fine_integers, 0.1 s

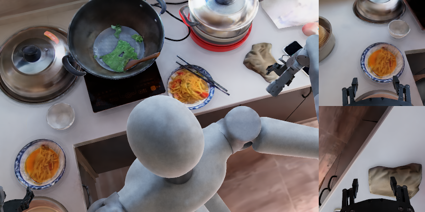R 120 -582 59, 17 6 -98, 93 32 18, 63. L 257 415 195, 72 -34 -61, -41 -91 1, 70. Camera -151 159 1437, 29 -21 -93, -58 -82 0
11997,-58184,5911,17609,24649,2245,6339,25673,41464,19524,25911,-5507,12804,7040

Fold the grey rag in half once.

12087,-58395,5621,17624,24644,2235,6280,25674,41464,19524,25911,-5507,12804,7040
